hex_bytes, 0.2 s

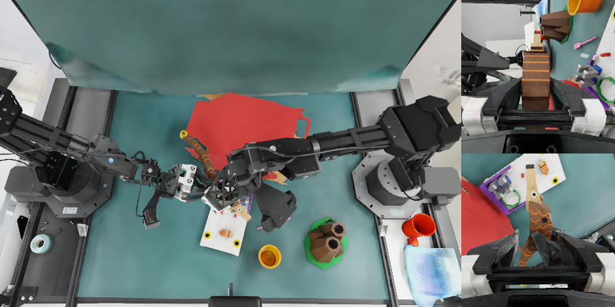R -15 665 217, -26 97 5, -67 -14 -73, 53. L -43 711 230, 95 24 -18, -24 97 5, 36. Camera 906, -1 91 42, 100 1 0

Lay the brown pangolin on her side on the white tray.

82B8378917CA8338292B7803809803800800800FFF
